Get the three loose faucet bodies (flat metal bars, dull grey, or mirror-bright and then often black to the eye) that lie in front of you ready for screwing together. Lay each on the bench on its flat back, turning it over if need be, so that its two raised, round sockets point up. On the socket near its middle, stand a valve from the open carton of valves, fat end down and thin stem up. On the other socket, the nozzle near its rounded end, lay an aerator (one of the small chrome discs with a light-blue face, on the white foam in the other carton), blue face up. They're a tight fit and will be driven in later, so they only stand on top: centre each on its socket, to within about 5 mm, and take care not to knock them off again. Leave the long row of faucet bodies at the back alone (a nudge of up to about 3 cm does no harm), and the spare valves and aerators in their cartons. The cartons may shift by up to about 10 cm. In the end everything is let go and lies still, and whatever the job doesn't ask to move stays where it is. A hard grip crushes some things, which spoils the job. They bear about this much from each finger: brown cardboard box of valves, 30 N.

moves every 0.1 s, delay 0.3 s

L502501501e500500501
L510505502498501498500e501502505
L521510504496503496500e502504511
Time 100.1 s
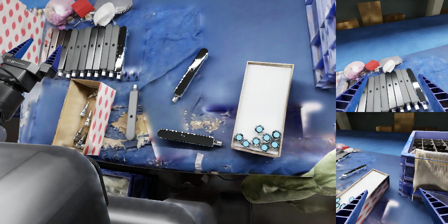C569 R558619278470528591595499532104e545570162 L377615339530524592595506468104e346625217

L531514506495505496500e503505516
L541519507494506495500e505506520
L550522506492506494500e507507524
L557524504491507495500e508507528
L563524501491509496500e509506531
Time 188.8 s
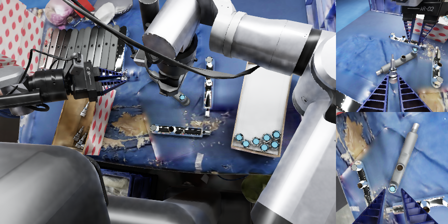C569 R460653310466594492535520591033e534581281 L425646318585547523529494404019e338566261

R490495510500503508500
R491495508500502507500
R490495507499504509500
R487494505499505513500
R491496505500505511500
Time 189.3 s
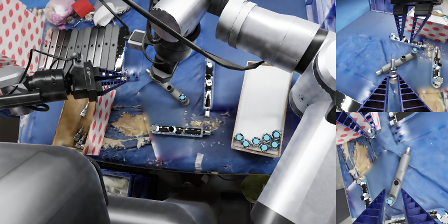C569 R454649316452587494535525590033e535583280 L425646318585547523529494404019e338566261

R491496500500506512500
R488495497500507516500
R489495495500508516495
R488493495500508514495
R491494496500505510500
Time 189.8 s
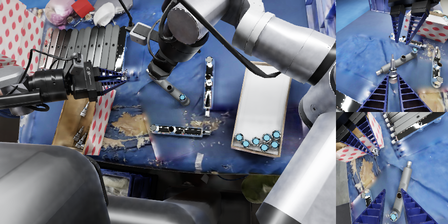C569 R448646318434575500537533587033e540589277 L425646318585547523529494404019e338566261

R488491498500506511500
R483485499500509514500
R482483499501509513500
R482483501501508512500
R486486502500505508500
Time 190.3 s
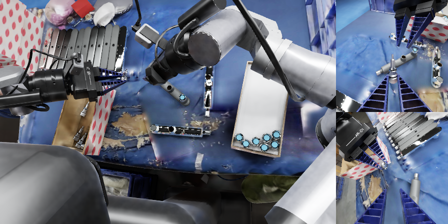C569 R441642317418557510539542582028e547596270 L425646318585547523529494404019e338566261

R490491501500503505500
R494494502501502503500
R498498500
hold
hold
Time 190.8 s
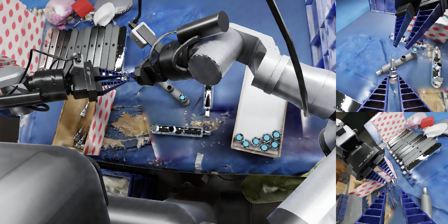C569 R434635318412543520541547578028e549599267 L425646318585547523529494404019e338566261

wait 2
R497503501
R494505501
R493505501
R494503502
R495502503
R495502502
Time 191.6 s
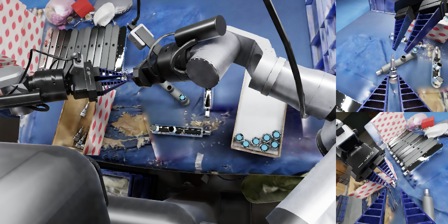C569 R432637318412543520541547578028e548600267 L425646318585547523529494404019e338566261

R495502502
R495502502
R496502502
R496501502
R497501501
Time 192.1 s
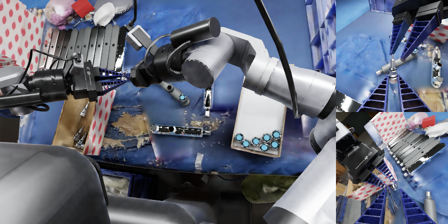C569 R430638319412543520541547578028e546601269 L425646318585547523529494404019e338566261

R497501501
R497501502
R496501502
R497501502
R497501501
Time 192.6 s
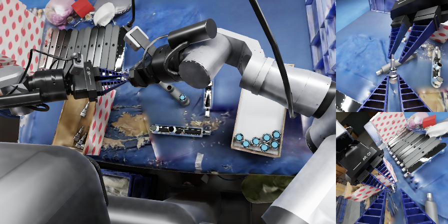C569 R428639319412543520541548578028e544602269 L425646318585547523529494404019e338566261

R497501501
R496501501
R497501502
R497500502
R498500501
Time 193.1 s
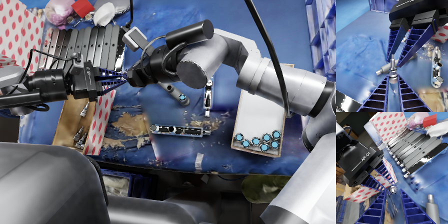C569 R427640319412543520541547578028e543602270 L425646318585547523529494404019e338566261

R498499501501500499472
R499499501500500499472
R499498500500500500485
R500499500500500500490
R500499500500500500491
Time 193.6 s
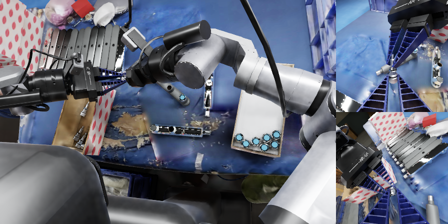C569 R426641320412543521542547578013e542602271 L425646318585547523529494404019e338566261

R500499500500500500491
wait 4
L500500500500500500514
L500500500500500500509
L500500500500500500506
hold
hold
hold
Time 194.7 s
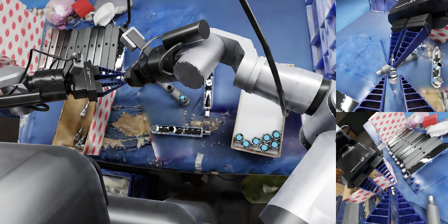C569 R426640320412544521542547578011e542602271 L425646318585547523529494404028e338565261

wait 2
L496496499
L492492498
L485489497501503502500
L481488495502506504500e493496485
L477490498505508506500e493498486
L476491498506510507500
L477495498506513509500
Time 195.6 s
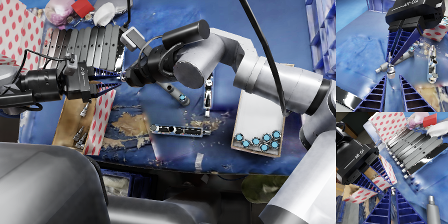C569 R426640320412544521542547578011e542602271 L421643316585549520525495403027e337563259

L479497500507514509500
L482499500507514509500
L483499499507514509500
L484499500508515509500e501502503
L484500500508515510500e501503503
